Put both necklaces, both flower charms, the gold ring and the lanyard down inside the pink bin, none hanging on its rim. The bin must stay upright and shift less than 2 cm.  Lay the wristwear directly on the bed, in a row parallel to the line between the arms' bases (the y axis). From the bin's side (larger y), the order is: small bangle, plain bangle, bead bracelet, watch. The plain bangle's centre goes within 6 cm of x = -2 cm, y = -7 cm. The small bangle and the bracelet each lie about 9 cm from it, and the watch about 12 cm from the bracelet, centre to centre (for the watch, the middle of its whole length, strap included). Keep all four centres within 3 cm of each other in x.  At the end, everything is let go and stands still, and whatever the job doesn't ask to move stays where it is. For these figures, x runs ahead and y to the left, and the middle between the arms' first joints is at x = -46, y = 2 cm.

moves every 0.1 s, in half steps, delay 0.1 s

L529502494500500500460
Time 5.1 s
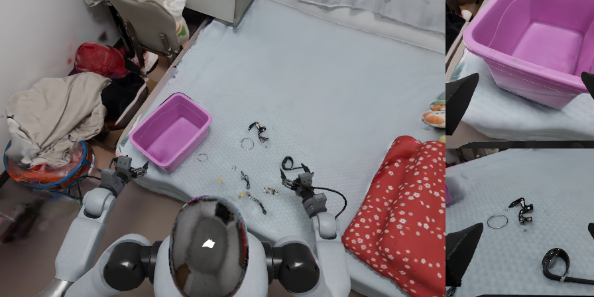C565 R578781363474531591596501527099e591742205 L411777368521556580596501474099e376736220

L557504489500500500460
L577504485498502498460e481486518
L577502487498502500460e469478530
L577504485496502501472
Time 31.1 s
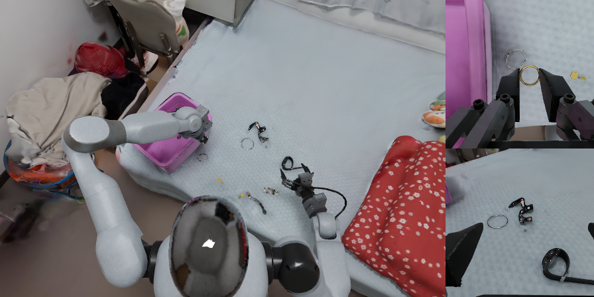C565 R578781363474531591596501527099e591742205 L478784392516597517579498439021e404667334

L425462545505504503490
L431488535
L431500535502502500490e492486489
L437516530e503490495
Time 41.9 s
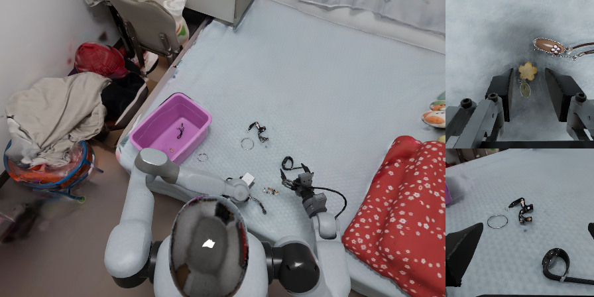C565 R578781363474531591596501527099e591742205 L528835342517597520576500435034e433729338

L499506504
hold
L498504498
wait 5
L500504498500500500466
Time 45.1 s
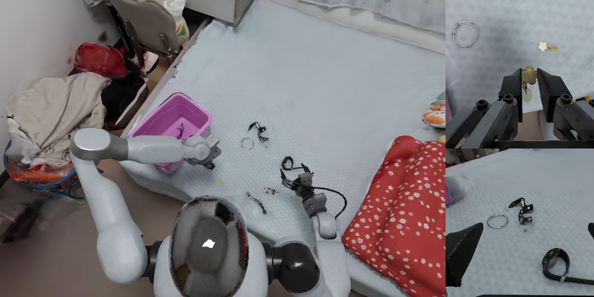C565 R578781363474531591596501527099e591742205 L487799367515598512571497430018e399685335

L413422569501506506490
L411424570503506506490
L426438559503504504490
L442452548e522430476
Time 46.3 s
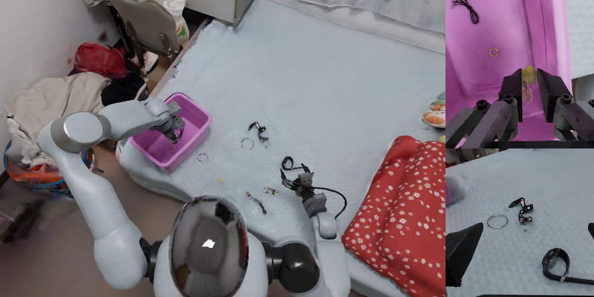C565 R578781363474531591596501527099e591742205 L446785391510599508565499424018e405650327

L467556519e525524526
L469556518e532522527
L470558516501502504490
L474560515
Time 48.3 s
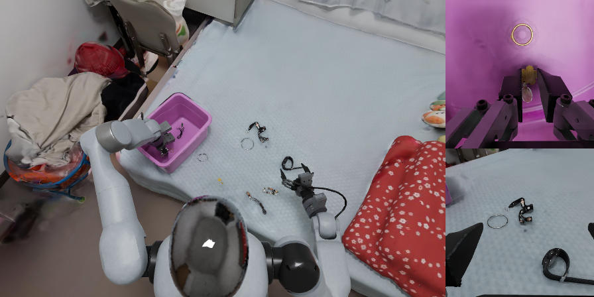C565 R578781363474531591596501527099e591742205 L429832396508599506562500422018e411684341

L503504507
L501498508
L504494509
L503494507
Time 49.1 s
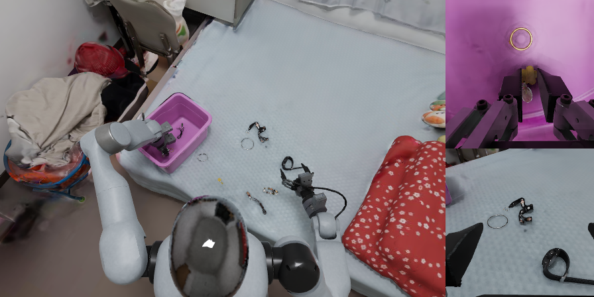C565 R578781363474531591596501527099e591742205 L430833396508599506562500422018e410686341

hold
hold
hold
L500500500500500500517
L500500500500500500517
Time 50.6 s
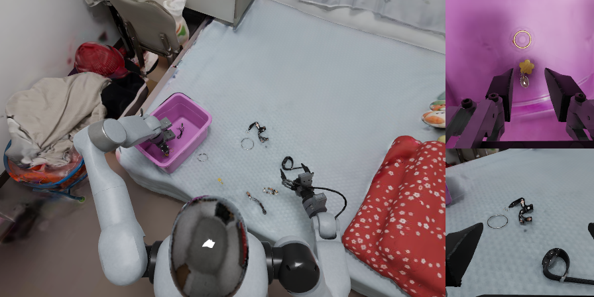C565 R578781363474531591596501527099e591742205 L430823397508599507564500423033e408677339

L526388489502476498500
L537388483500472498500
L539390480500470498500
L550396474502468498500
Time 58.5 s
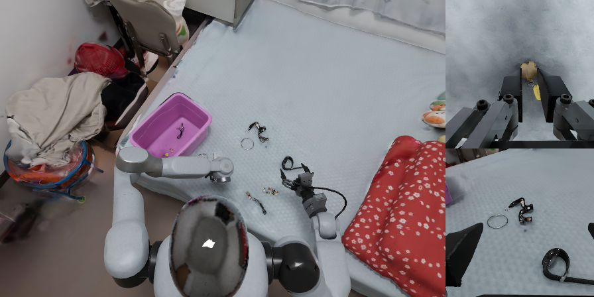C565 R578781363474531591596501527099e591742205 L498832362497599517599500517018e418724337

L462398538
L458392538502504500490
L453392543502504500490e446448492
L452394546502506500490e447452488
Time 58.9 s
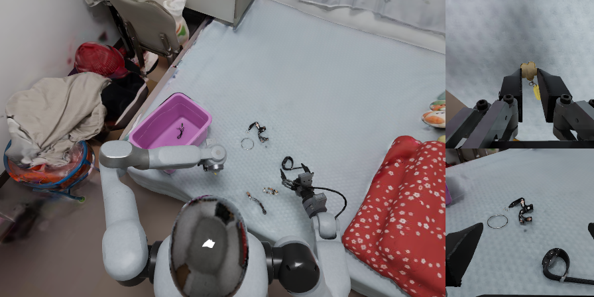C565 R578781363474531591596501527099e591742205 L490812369497599517599500515018e408713337

L446400547
L445400551504504499490
L437406555504506499490
L433410555502506500490
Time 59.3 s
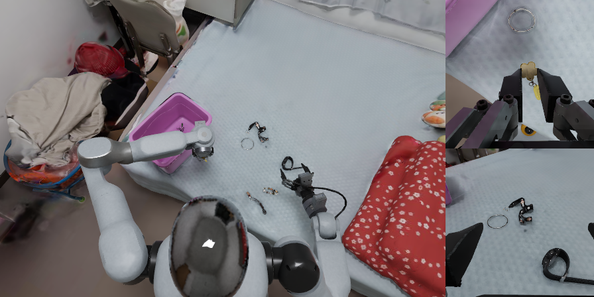C565 R578781363474531591596501527099e591742205 L479793378498599517599500511018e398704334

L437430553
L445446551504502499490
L445462545
L446468547502502500490e479464486
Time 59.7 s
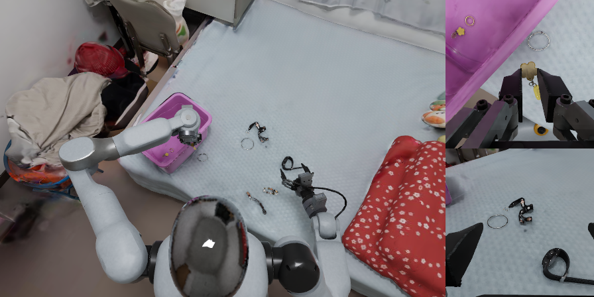C565 R578781363474531591596501527099e591742205 L467781387499598518600500507018e390696330

L444482549e484468489
L438494550502502502490
L440514548
L445526545502500500490
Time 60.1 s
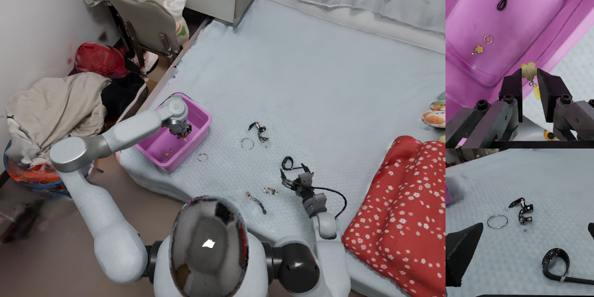C565 R578781363474531591596501527099e591742205 L456779396500598519600500504018e387693328

L452542536500502500490
L455550531e500506498
L464556527e505506503
L466558527500502502490
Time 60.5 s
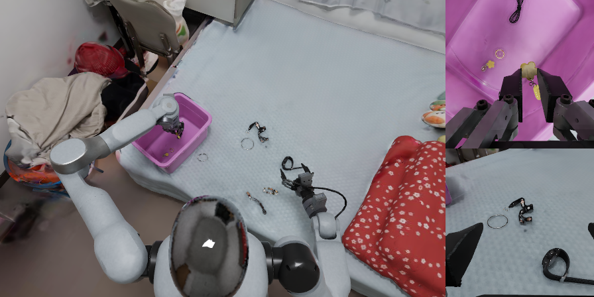C565 R578781363474531591596501527099e591742205 L447788403500598519600499502018e386695327

L476560523
L475564517
L479564516500502500490
L481566516e517504513
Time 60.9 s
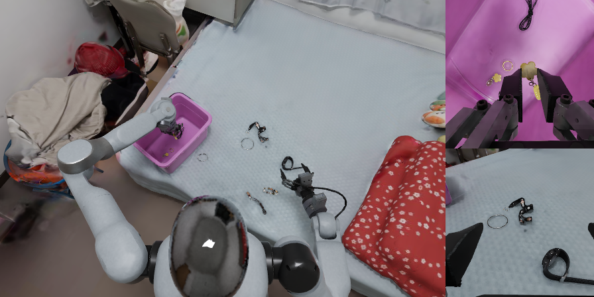C565 R578781363474531591596501527099e591742205 L443801408500598519600499500018e388700328

L482568514e523500516
L479562520
L481562520
L484564511
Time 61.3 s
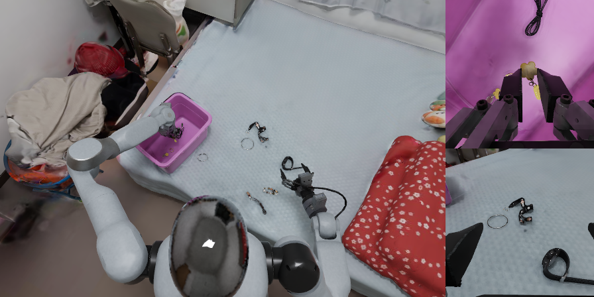C565 R578781363474531591596501527099e591742205 L440815411501598519600499499018e392702331

L489538506e519498513
L491530508e519490515
L492526514
L492528510
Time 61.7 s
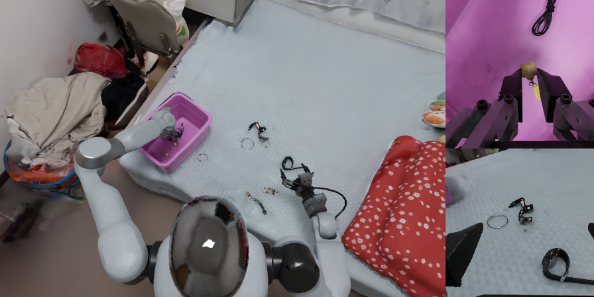C565 R578781363474531591596501527099e591742205 L439824412501598519600499500018e396705333

L493526505
L497518505e516490511
L499512504e517484513
L496506509
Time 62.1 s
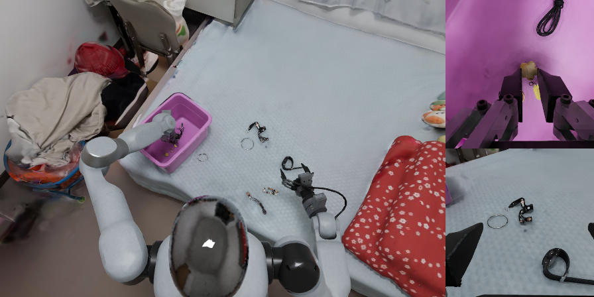C565 R578781363474531591596501527099e591742205 L438830411501598518600499500018e399706334

L496506509
L497510507
L498514502e516492509
L498510502e516486511
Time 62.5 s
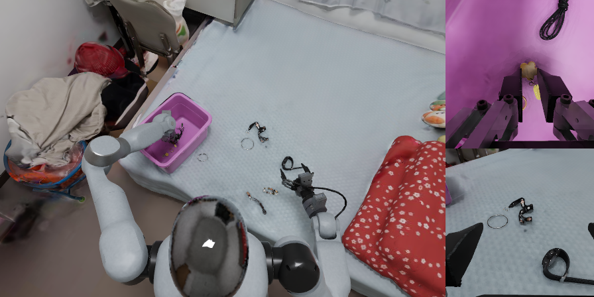C565 R578781363474531591596501527099e591742205 L438832412501598519600499500018e401706335

L495498507
L498492509
L501494506
L501494506
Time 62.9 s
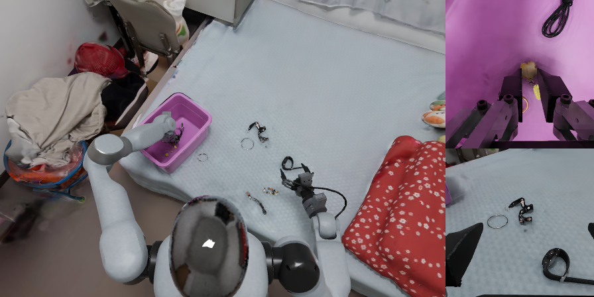C565 R578781363474531591596501527099e591742205 L437834412500598519600500500018e403705337

L501496504
hold
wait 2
L500500502500500500515
L500500500500500500515
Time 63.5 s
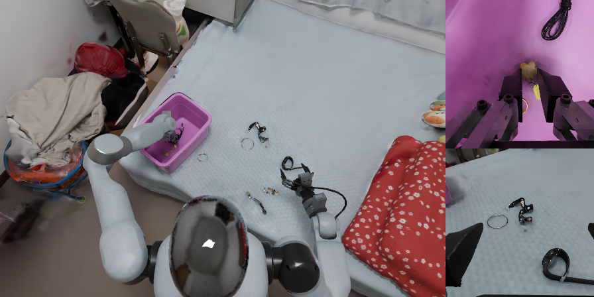C565 R578781363474531591596501527099e591742205 L437833413500598519600500500018e403705337

L500500500500500500513
L500500500500500500505
hold
hold
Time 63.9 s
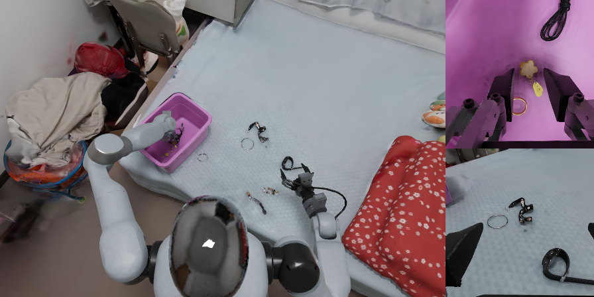C565 R578781363474531591596501527099e591742205 L438833413500598519600500500032e402704337

hold
L500480498
L502462498
L507432497502504500500
L517414491502508500500
L528398487502520500500
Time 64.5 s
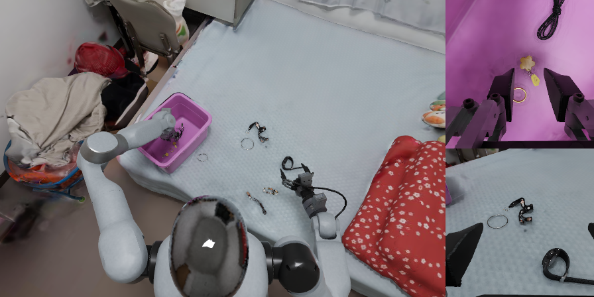C565 R578781363474531591596501527099e591742205 L438823412500598520600500499032e399698335

L535390481504532499500e475414484
L538394476506538499500e478410482
L536402473506540501500
L537414469504540501500
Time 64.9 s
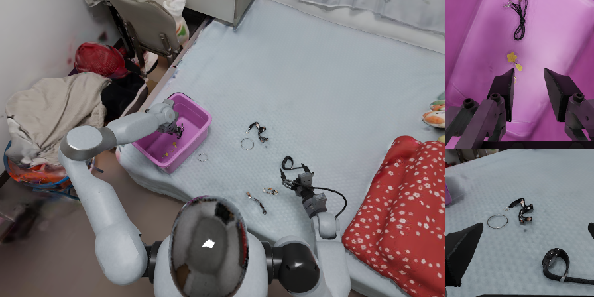C565 R578781363474531591596501527099e591742205 L444801410505597523597501476032e394681332

L539420468504540499500
L542430466506540497500e500424480
L540436466506538499500
L547454458504538499500
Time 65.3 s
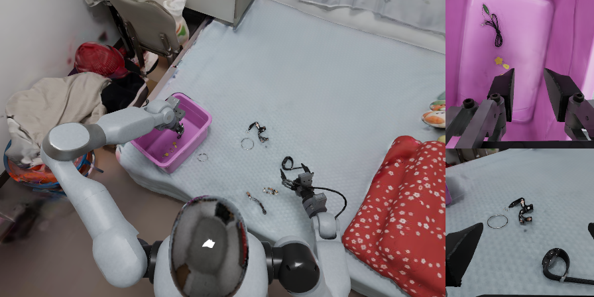C565 R578781363474531591596501527099e591742205 L452785404513596525586502449032e392668327

L552468453504538497500
L532484467502522498500e519454492
L536496467504522497500e530452498
L544504461506534501500
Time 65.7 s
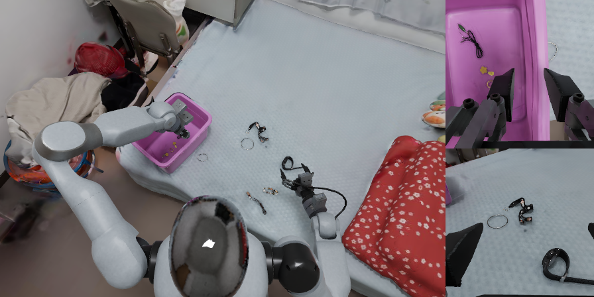C565 R578781363474531591596501527099e591742205 L462779397520595524573502432032e393660325

L532508463500524500500
L534514465500524498500
L544520463504532497500e534476510
L556530451503538495500e544476516
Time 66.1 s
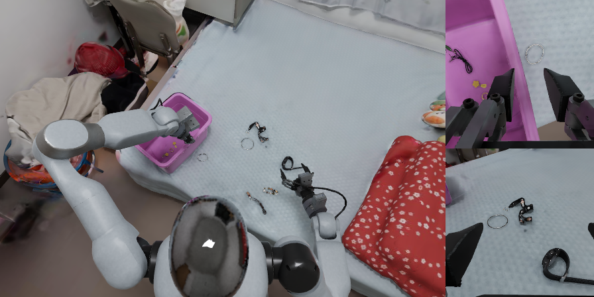C565 R578781363474531591596501527099e591742205 L470780391526594523557504418032e396657326

L548530452504540497500
L544534455502538498500
L550538452501538496500
L531524468500522498500
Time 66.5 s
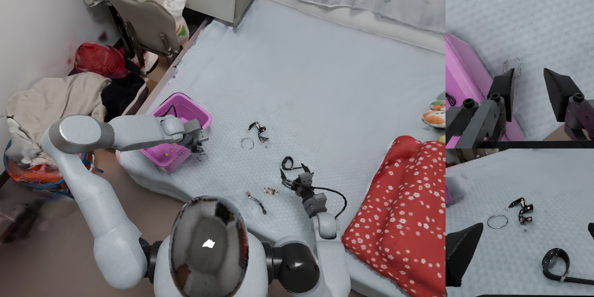C565 R578781363474531591596501527099e591742205 L481786382534592517532506405032e402656329

L529524470500520498500
L542530466501532496500
L531526470500522498500
L528524474500522498500
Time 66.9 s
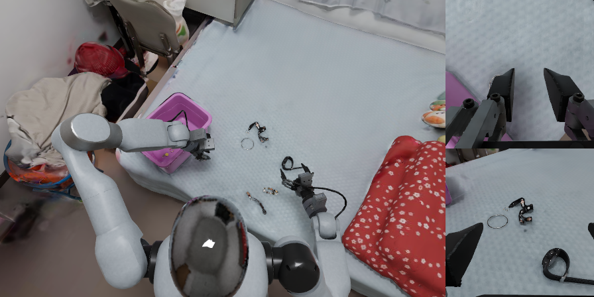C565 R578781363474531591596501527099e591742205 L488791376539591511514506401032e406659332

L542528466501532496500e514530520
L531526470499522496500e507530515
L535524471499520496500
L547526469501530496500
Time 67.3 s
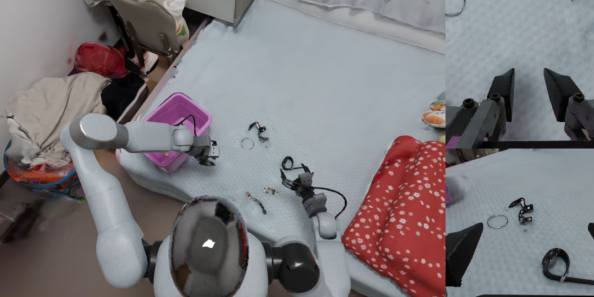C565 R578781363474531591596501527099e591742205 L495796370543590504496507400032e409663335

L539524468499524496500
L534524473499520496500e511534514
L545528467499528496500e514544518
L543526467497524496500
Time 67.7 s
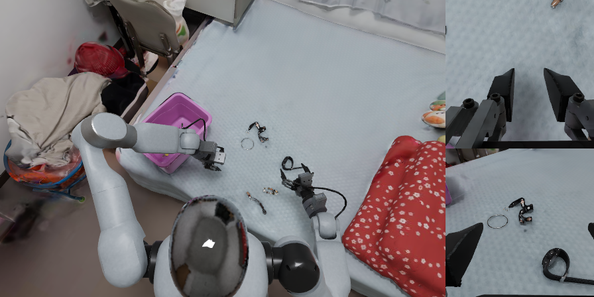C565 R578781363474531591596501527099e591742205 L503800364545589496477507403032e414668339

L543524471499522496500
L547528467501524496500
L551530460499526496500e521554516
L550530462497524496500e515562513
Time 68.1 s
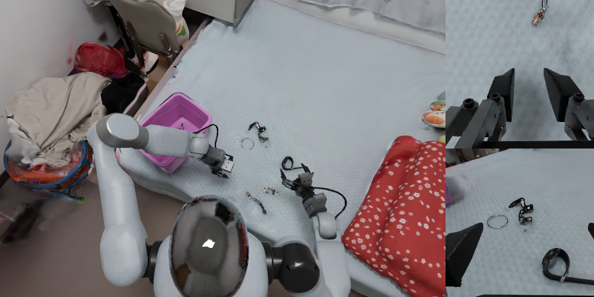C565 R578781363474531591596501527099e591742205 L512806356546588488460508409032e420675342

L554530465497520496500
L554530463499520496500
L554530461500516498500e522560508
L550534462500510498500e513570506
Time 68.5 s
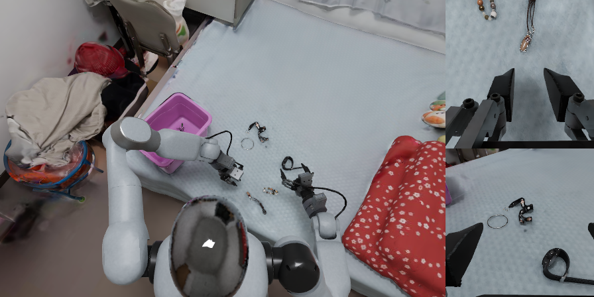C565 R578781363474531591596501527099e591742205 L523812349545587480446509416032e426684345

L556530461497508496500
L552530464
L554530463e520566498
L548530464e507576495
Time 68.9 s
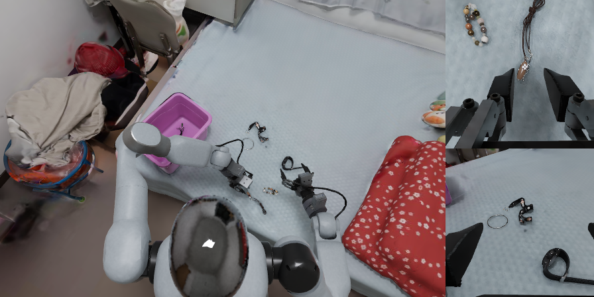C565 R578781363474531591596501527099e591742205 L534818342545586478442509419032e431695346

L534518473
L526516485
L526518485
L525518479e500552490
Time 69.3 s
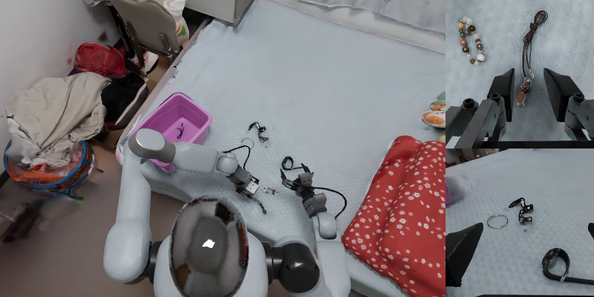C565 R578781363474531591596501527099e591742205 L540822337545586477443509419032e433705345

L519514484e491556487
L516510489
L511510494
L511510494e499532492
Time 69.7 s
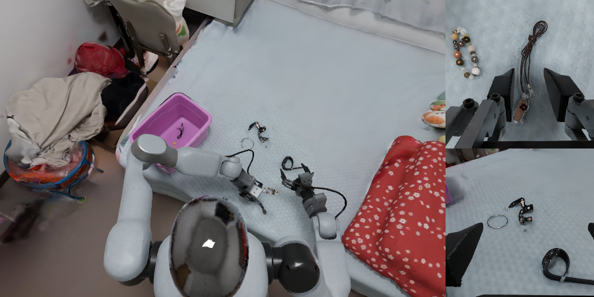C565 R578781363474531591596501527099e591742205 L544824334545586477442509419032e434713344

L512508490e494538489
L512508488
L509508494
L506506497
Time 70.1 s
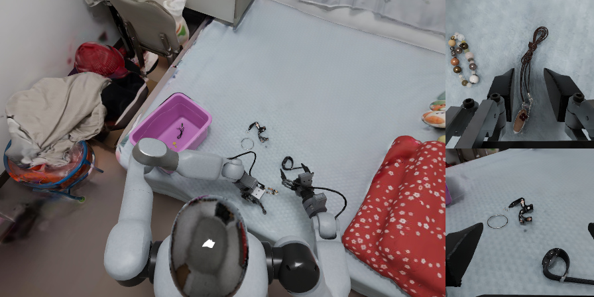C565 R578781363474531591596501527099e591742205 L546826332545586477442509419032e434717342

L504502497e495516495
Le493514495
hold
hold
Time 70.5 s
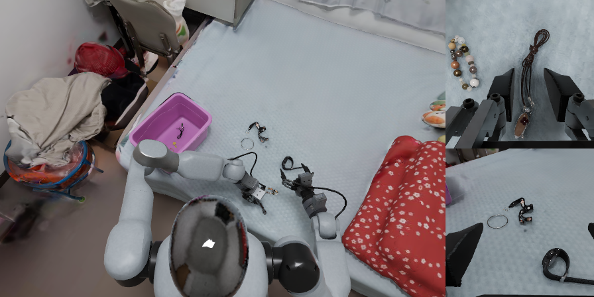C565 R578781363474531591596501527099e591742205 L547826332545586477442509419032e434719342

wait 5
L506514497
L511526494
L514528489
L513522491e503540485
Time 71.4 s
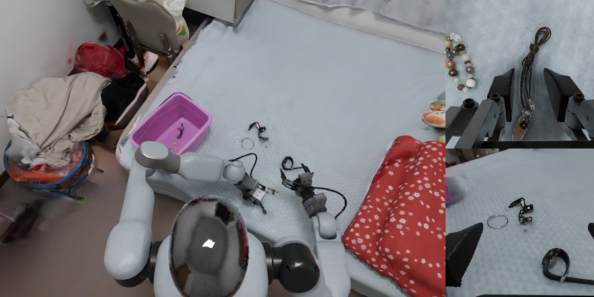C565 R578781363474531591596501527099e591742205 L548829331545586477443508418032e435722341

L509516494e499542482
L511512494
L508512499
L509512496
